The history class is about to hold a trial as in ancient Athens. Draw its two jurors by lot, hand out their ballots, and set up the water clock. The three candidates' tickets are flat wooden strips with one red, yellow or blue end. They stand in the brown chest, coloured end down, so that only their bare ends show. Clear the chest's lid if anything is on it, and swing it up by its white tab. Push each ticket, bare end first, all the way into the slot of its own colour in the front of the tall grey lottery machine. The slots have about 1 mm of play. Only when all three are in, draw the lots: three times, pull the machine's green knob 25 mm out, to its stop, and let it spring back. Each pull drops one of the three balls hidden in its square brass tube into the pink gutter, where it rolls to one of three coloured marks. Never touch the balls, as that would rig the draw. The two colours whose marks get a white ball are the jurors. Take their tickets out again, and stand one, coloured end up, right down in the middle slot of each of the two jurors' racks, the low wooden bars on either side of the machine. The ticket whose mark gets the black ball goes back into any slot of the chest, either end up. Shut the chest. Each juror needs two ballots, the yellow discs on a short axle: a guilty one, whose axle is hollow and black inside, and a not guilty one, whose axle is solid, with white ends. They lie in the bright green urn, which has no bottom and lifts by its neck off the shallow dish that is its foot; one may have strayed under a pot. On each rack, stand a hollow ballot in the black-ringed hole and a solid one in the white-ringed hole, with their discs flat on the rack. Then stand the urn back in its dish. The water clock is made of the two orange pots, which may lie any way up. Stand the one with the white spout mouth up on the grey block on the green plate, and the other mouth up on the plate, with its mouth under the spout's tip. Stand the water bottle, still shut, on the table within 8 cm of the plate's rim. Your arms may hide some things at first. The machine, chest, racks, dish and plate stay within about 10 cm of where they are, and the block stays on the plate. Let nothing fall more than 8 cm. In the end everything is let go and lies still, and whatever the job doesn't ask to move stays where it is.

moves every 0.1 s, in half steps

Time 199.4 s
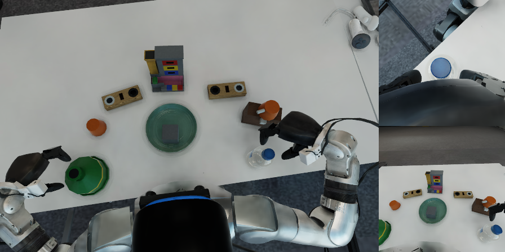C573 R558642279471587459420502560051e578625234 L413650265550586493512501599058e428635212

R500492502501502506505 L500500500500500500505
R501492504503502503505 L500500500500500500505
R500494502502500501505 L500500500500500500505
R500496502502500500505 L500500500500500500505
R500498502502500500505 L500500500500500500505
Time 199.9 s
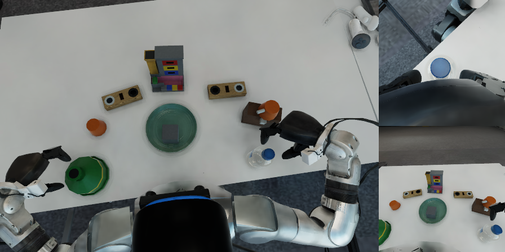C573 R558642280469586460420500560051e578625234 L413650265550586493512501599058e428635212

R500500502500500500505 L500500500500500500505
R500500500500500500505 L500500500500500500505
R500500500500500500505 L500500500500500500505
R498500500500500500505 L500500500500500500505
R498500500500500500505 L500500500500500500505
R494514493500500500505 L500500500500500500505
R491526488500500500505 L500500500500500500505
R488536484500500498505 L500500500500500500505
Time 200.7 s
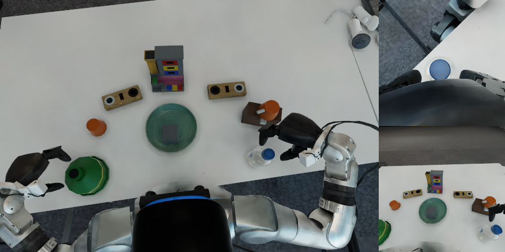C573 R557644279468586460421499561051e577627233 L413650265550586493512501599058e428635212

R487538483500498498505 L500500500500500500505
R491526488500498498505 L500500500500500500505
R496514493500498498505 L500500500500500500505
R500506498500500498460 L500500500500500500505
R500504498498500500460 L500500500500500500505
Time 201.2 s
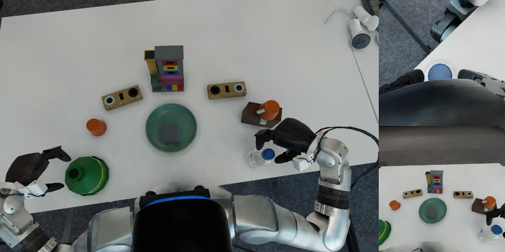C573 R556648277469587461421500561037e576629231 L413650265550586493512501599058e428635212

R498504499498500500460 L500500500500500500505
R498504499498500500474 L500500500500500500505
R500502498498500500474 L500500500500500500505
R500502498498500500474 L500500500500500500505
R500484498 L500500500500500500505
R500468498 L500500500500500500505
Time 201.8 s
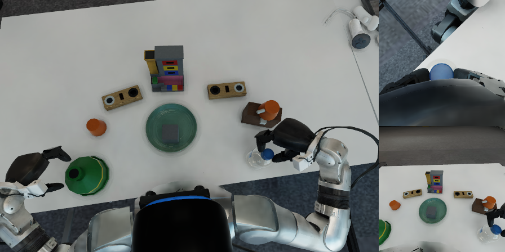C573 R556647276470586458421501561029e576629230 L413650265550586493512501599058e428635212

R500450500 L500500500500500500505
R497440505507500502490 L500500500500500500505
R497458505 L500500500500500500505
R499476504 L500500500500500500505
R499486504 L500500500500500500505
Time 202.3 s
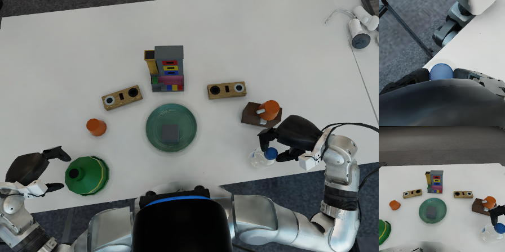C573 R556641276470586458421501561029e578625231 L413650265550586493512501599058e428635212

R501488504 L500500500500500500505
R501490504 L500500500500500500505
R501490504 L500500500500500500505
R501492504 L500500500500500500505
R500496502 L500500500500500500505
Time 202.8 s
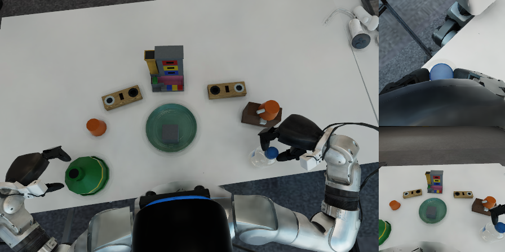C573 R556640276469586459420500561029e578625231 L413650265550586493512501599058e428635212

L500500500500500500505
L500500500500500500505
L500500500500500500505
L500500500500500500505
R470500497500486500490 L500500500500500500505
R440502492500472500490 L500500500500500500505
R438502493498472500490 L500500500500500500505
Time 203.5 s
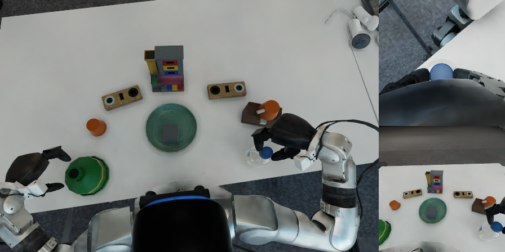C573 R552639276473587459416500555029e578624232 L413650265550586493512501599058e428635212

R436504489496470501490 L500500500500500500505
R429506489496468501490 L500500500500500500505
R437506489498472500490 L500500500500500500505
R437508487496472501490 L500500500500500500505
R431508488496468499490 L500500500500500500505
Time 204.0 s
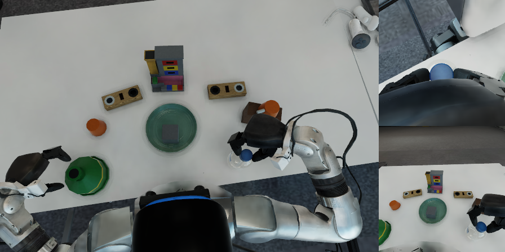C573 R536639275484587454405500532029e579620239 L413650265550586493512501599058e428635212

R441508488496474499490 L500500500500500500505
R439510486494474500490 L500500500500500500505
R431512486494470501490 L500500500500500500505
R443510487496474501490 L500500500500500500505
R441518480488476501490 L500500500500500500505
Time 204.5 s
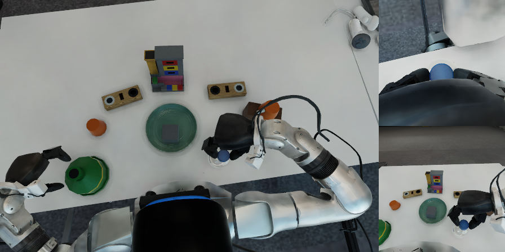C573 R522638274495589455400499509029e578612252 L413650265550586493512501599058e428635212

R437524477483472498490 L500500500500500500505
R445514485491474496490 L500500500500500500505
R451520483489476490490 L500500500500500500505
R441518488496472491490 L500500500500500500505
R442510492497474497490 L500500500500500500505
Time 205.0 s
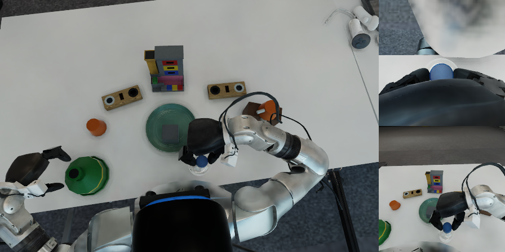C573 R507639270505587451401497485029e569624270 L413650265550586493512501599058e428635212

R449514492498474492490 L500500500500500500505
R449512494500476492490 L500500500500500500505
R441508494501474498490 L500500500500500500505
R458518498500482494490 L500500500500500500505
R467522500501486496490 L500500500500500500505
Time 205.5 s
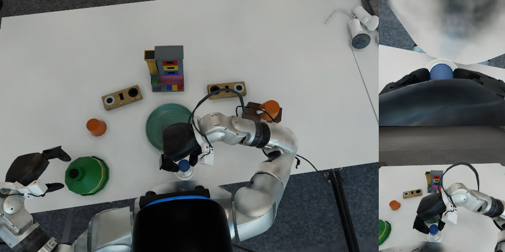C573 R497640268516586451406498467029e556628281 L413650265550586493512501599058e428635212

R473522500503488495490 L500500500500500500505
R477518499503488497490 L500500500500500500505
R484512500504490499490 L500500500500500500505
R492514502506494499490 L500500500500500500505
R496516501506496499490 L500500500500500500505
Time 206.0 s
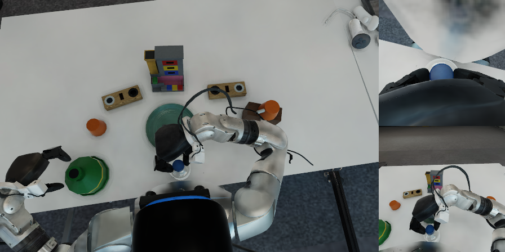C573 R493643269519585451407499463029e552630282 L413650265550586493512501599058e428635212

R496518499 L500500500500500500505
R496518499 L500500500500500500505
R496514499 L500500500500500500505
R496508499 L500500500500500500505
R496504499 L500500500500500500505
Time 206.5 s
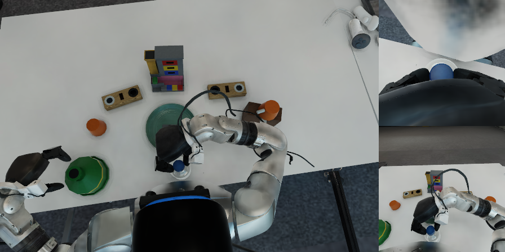C573 R493647269520585452407501463029e552631282 L413650265550586493512501599058e428635212

R495502497 L500500500500500500505
R495500497 L500500500500500500505
R497500497502498501532 L500500500500500500505
R497500497502498501532 L500500500500500500505
R497500497502498501524 L500500500500500500505
R500502500504498499517 L500500500500500500505
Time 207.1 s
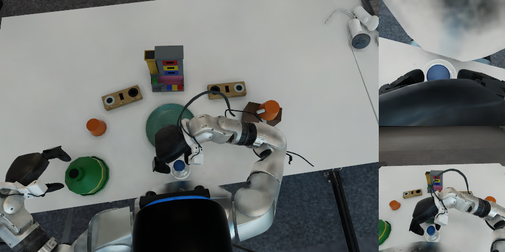C573 R493646269519586452408499462044e552631282 L413650265550586493512501599058e428635212

R500502500502500500512 L500500500500500500505
R502502500500500498509 L500500500500500500505
R502502500500500498507 L500500500500500500505
R502502500500500498506 L500500500500500500505
R500500500500500500506 L500500500500500500505
R500500500500500500505 L500500500500500500505
R500500500500500500505 L500500500500500500505
R500500500500500500505 L500500500500500500505
R500500500500500500505 L500500500500500500505
R500500500500500500505 L500500500500500500505
R498486507500500500505 L500500500500500500505
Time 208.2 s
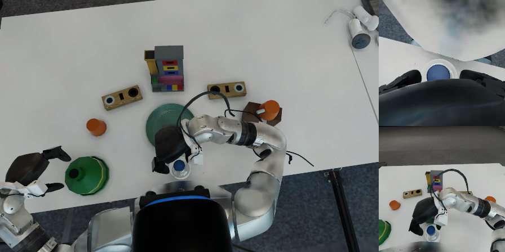C573 R493646269520586453408500461051e551631282 L413650265550586493512501599058e428635212

R495474514500500500505 L500500500500500500505
R491464521498500500505 L500500500500500500505
R491462521498502500505 L500500500500500500505
R493474514499502502505 L500500500500500500505
R498486507499502502505 L500500500500500500505
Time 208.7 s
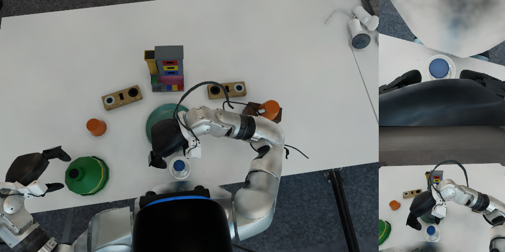C573 R491641272520586454408501461051e551628283 L413650265550586493512501599059e428635212

R530498519509522518507 L500500500500500500505
R560504535519542536507 L500500500500500500505
R581504544534554545509 L500500500500500500505
R579498544542554543508 L500500500500500500505
R580494548548556536510 L500500500500500500505
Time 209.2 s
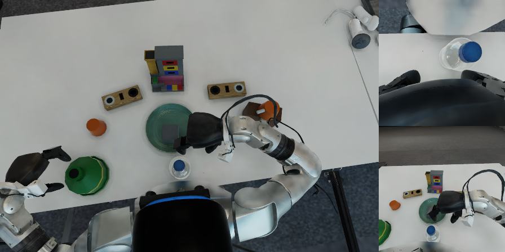C573 R507644279484592465402482497054e570629264 L413650265550586493512501599059e428635212

R583494552552558528509 L500500500500500500505
R586492555558558517511 L500500500500500500505
R589490560562558507510 L500500500500500500505
R595488567566556492511 L500500500500500500505
R602490570565558480510 L500500500500500500505
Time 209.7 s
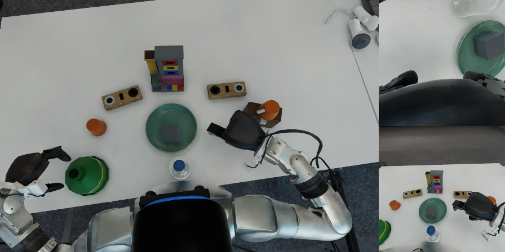C573 R525647289469595506410469530060e578626238 L413650265550586493512501599059e428635212

R607494566559554463511 L500500500500500500505
R609502564552552454509 L500500500500500500505
R607506558546544443511 L500500500500500500505
R607510556538540439509 L500500500500500500505
R603510551529532433511 L500500500500500500505
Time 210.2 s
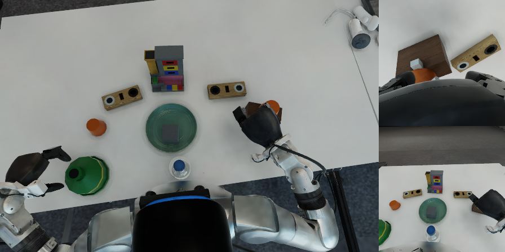C573 R550647304516585549417484554067e575633231 L413650265550586493512501599059e428635212

R596512546522526433509 L500500500500500500505
R560512526512514456508 L500500500500500500505
R530508511505506478507 L500500500500500500505
R508506500500502494506 L500500500500500500505
R504504499499500496506 L500500500500500500505
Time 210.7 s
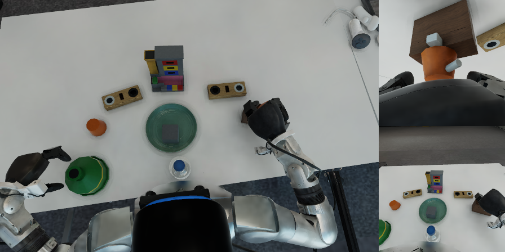C573 R559648308540575553420499560070e575633232 L413650265550586493512501599059e428635212

R502502500500500498506 L500500500500500500505
R502502500500500498505 L500500500500500500505
R501502498500500498505 L500500500500500500505
R502502500500500498505 L500500500500500500505
R502502500500500500505 L500500500500500500505
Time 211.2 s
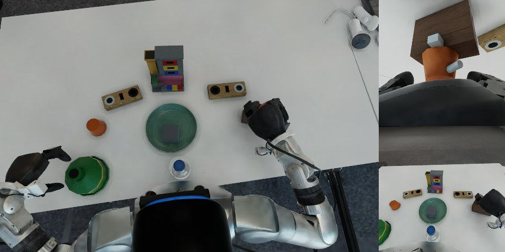C573 R559649308540574553420500560070e575633232 L413650265550586493512501599059e428635212

R500500500500500500505 L500500500500500500505
R500500500500500500505 L500500500500500500505
R503508505500502500505 L500500500500500500505
R509516512500504500505 L500500500500500500505
R513522517500506500505 L500500500500500500505
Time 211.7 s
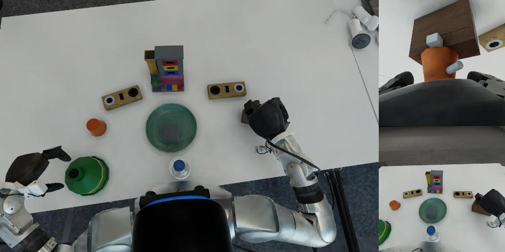C573 R560650310541574553421500561070e575634233 L413650265550586493512501599059e428635212

R515526517498506500505 L500500500500500500505
R513528517500506500505 L500500500500500500505
R513528517500504500505 L500500500500500500505
R509518512500502500505 L500500500500500500505
R503508505500502500505 L500500500500500500505
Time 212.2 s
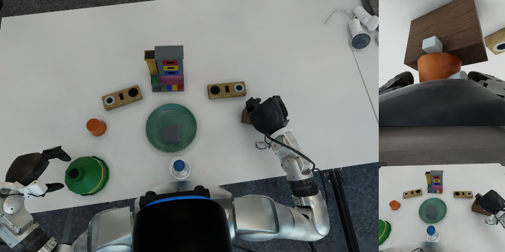C573 R563655313543574551423500564070e574637236 L413650265550586493512501599059e428635212

R500502502500500500460 L500500500500500500505
R499498502500500502460 L500500500500500500505
R498498500500500500472 L500500500500500500505
R498498500500500500485 L500500500500500500505
R498498500500500500485 L500500500500500500505
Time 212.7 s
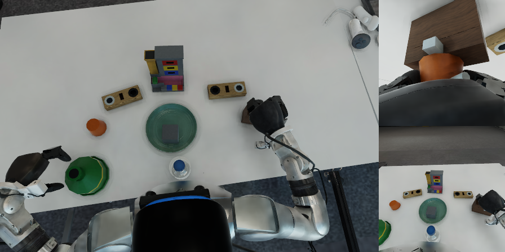C573 R563655313544574551424501565051e574637236 L413650265550586493512501599059e428635212

R498498500500498500485 L500500500500500500505
R498476500 L500500500500500500505
R498454500 L500500500500500500505
R498436500 L500500500500500500505
R500432498 L500500500500500500505
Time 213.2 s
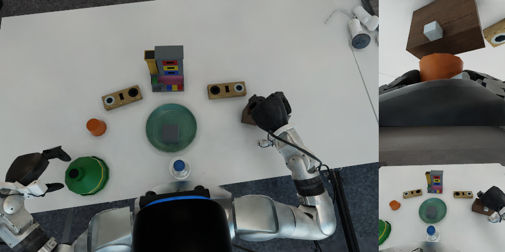C573 R563649313544574551423502564051e575634237 L413650265550586493512501599059e428635212

R500454498 L500500500500500500505
R500478500 L500500500500500500505
R502496500 L500500500500500500505
R504496501 L500500500500500500505
R504498501 L500500500500500500505
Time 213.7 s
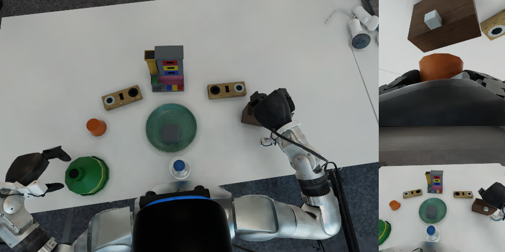C573 R562644313543574551423501563051e576631237 L413650265550586493512501599059e428635212

R504498501 L500500500500500500505
L500500500500500500505
L500500500500500500505
L500500500500500500505
L500500500500500500505
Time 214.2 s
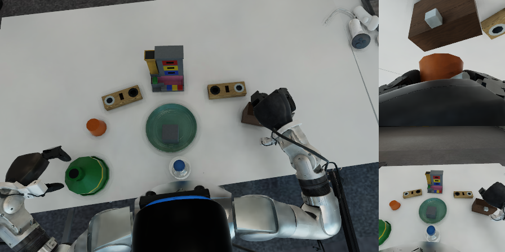C573 R563644313543574551423501564051e577630238 L413650265550586493512501599059e428635212

L500500500500500500505
L500500500500500500505
R475468498481500515490 L500500500500500500505
R452438497462500530490 L500500500500500500505
R431446495447498544490 L500500500500500500505
R427480489438500550490 L500500500500500500505
R427518487431500552490 L500500500500500500505
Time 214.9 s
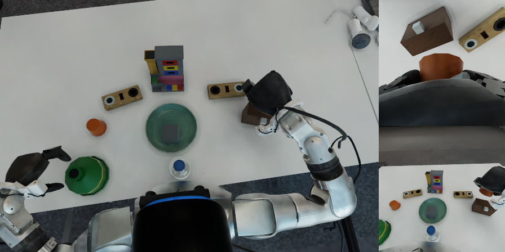C573 R550632314522593529421499561051e578621250 L413650265550586493512501599059e428635212

R431534488429502553490 L500500500500500500505
R432552490428502551490 L500500500500500500505
R432560490430500548490 L500500500500500500505
R432568492431500546490 L500500500500500500505
R434570492432500544490 L500500500500500500505
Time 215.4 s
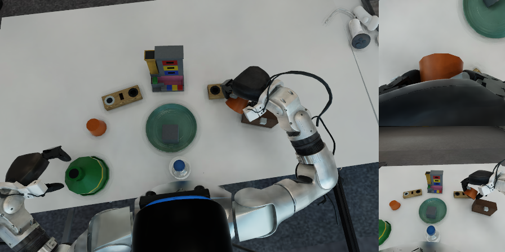C573 R534642312484597480421499561051e573625262 L413650265550586493512500599059e428635212

R435582494436500543490 L500500500500500500505
R435590495442498541490 L500500500500500500505
R446600497451498535490 L500500500500500500505
R452604499460498529490 L500500500500500500505
R469588499476498518490
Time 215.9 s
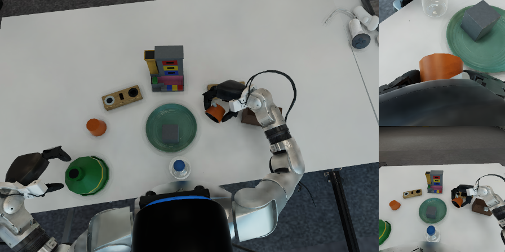C573 R521663312458573446421500562051e564637269 L413650265550586493512500599059e428635212

R483572498486498510490
R496552499497496503490
R496542499
R496524499
R494508500
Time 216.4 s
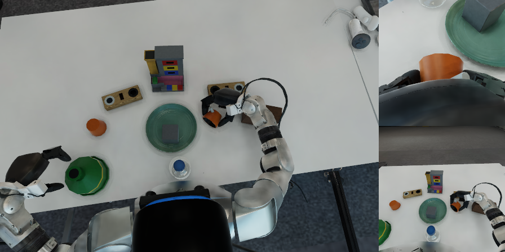C573 R521673311456569443422501562051e559641270 L413650265550586493512500599059e428635212

R492498500
R491496498
R492496500502496500530
R492496500502496500530
R492496500500496500523
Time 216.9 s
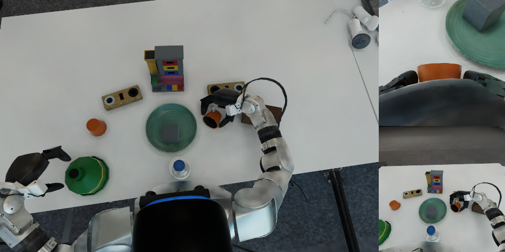C573 R520673311456570443421501561062e559641270 L413650265550586493512500599059e428635212

R494498500500498500516
R498500499500500500511
R500500498500500500509
R502500500500500500507
R502502500500500500507
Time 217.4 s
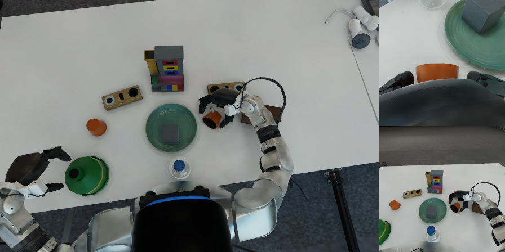C573 R519673311457570443420500561070e559641270 L413650265550586493512500599059e428635212

R502502500500500500506
R502500500500500500506
R502500500500500500505
R500500500500500500505
R500500500500500500505
R500500500500500500505
R500500500500500500505 L510510498
R500500500500500500505 L518518498
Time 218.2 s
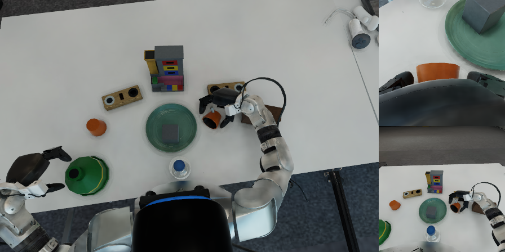C573 R520673311457570443420500561070e559640270 L414651265551586494512500599059e428636212

R500500500500500500505 L516516498
R500500500500500500505 L514518499
R500500500500500500505 L512520497
R500500500500500500505 L514522497
R500500500500500500505 L508516498
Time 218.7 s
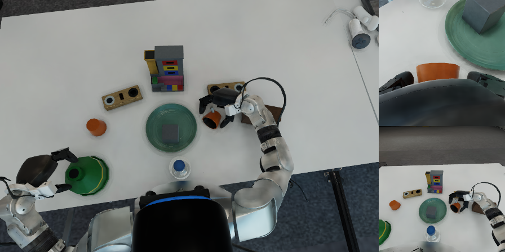C573 R520673311457570443420500561070e559640270 L417654265551586494512500599059e431638210

R500500500500500500505 L508514498
R500500500500500500505 L508516498
R500500500500500500505 L510518498
R500500500500500500505 L510520498
R500500500500500500505 L508514498
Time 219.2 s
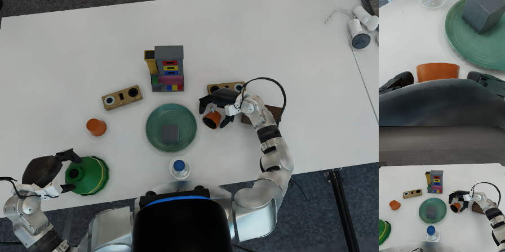C573 R520673311457570443420500561070e559640270 L418657264551586494512500599059e432639210

R500500500500500500505 L506510499
R500500500500500500505 L504506499
R500500500500500500505 L502504500499500502460
R500500500500500500505 L501504498499500502460
R500500500500500500505 L501504498498500500460
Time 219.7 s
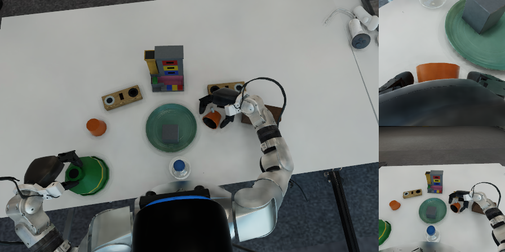C573 R520673311457570443420500561070e559640270 L419658264550586494512500599037e433640210

R500500500500500500505 L502504500498500500465
R500500500500500500505 L502502500498500500470
R500500500500500500505 L500502500498500500470
R500500500500500500505 L500502500500500500470
R500500500500500500505
R500500500500500500505
R500500500500500500505
R500500500500500500505
R500500500500500500505 L500476498
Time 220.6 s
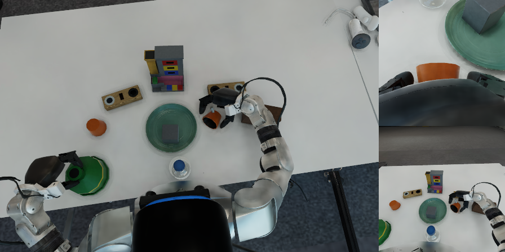C573 R520673311457570443420500561070e559640270 L419658264550587494512500599033e433640210

R500500500500500500505 L500452498
R500500500500500500505 L499430502501498498490
R500500500500500500505 L496422507504496499490
R500500500500500500505 L477440514504480499490
R500500500500500500505 L460456520504466499490
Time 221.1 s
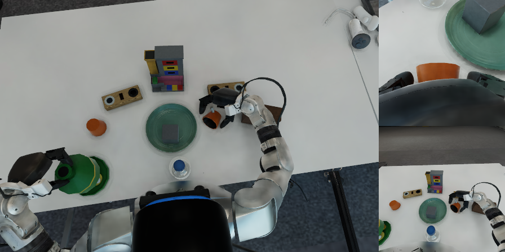C573 R520673311457570443420500561070e559640270 L417646265550586495506503600033e429634210

R500500500500500500505 L448474523504456499490
R500500500500500500505 L440480525505454503490
R500500500500500500505 L440488523505452503490
R500500500500500500505 L440492525503454503490
R500500500500500500505 L440496525502454501490
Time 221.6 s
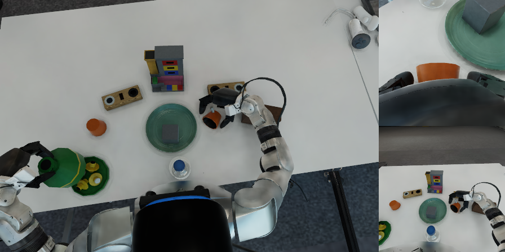C573 R520673311457570443420500561070e559640270 L407644269550586510476502597033e426633213

R500500500500500500505 L438496526502454501490
R500500500500500500505 L438500524501452504490
R500500500500500500505 L437500522501452504490
R500500500500500500505 L437502522501452504490
R500500500500500500505 L437502522501452504490
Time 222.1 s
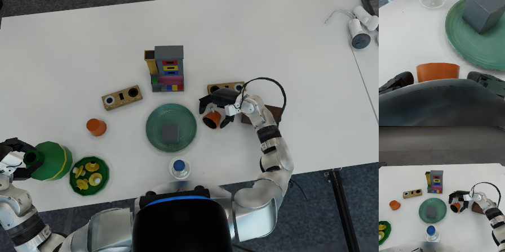C573 R520673311457570443420500561070e559640270 L394646275544586527443503582033e423632219

R500500500500500500505 L437502522501452506490
R500500500500500500505 L437504522501454506490
R500500500500500500505 L437506520500454506490
R500500500500500500505 L436508518500452506490
R500500500500500500505 L436514516500452506490
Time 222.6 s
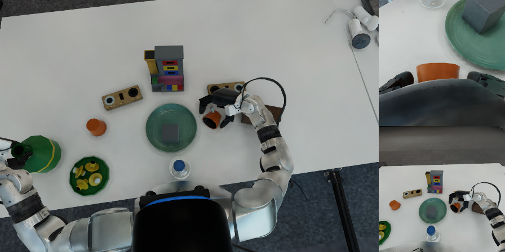C573 R520673311457570443420500561070e559640270 L382649280532586541419503558033e420631229

R500500500500500500505 L440516515498456507490
R500500500500500500505 L454510507498468507490
R500500500500500500505 L466514502496478507490
R500500500500500500505 L472514503498484509490
R500500500500500500505 L477514506500486506490
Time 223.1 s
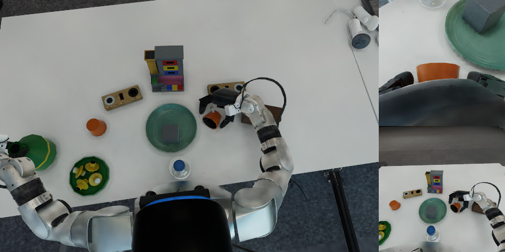C573 R520673311457570443420500561070e559640270 L375655282524586545409504541033e420631237

R500500500500500500505 L479508505500488508490
R500500500500500500505 L484498504500494508490
R500500500500500500505 L488498503500496508490
R500500500500500500505 L491498504502500508490
R500500500500500500505 L491500504502500508490
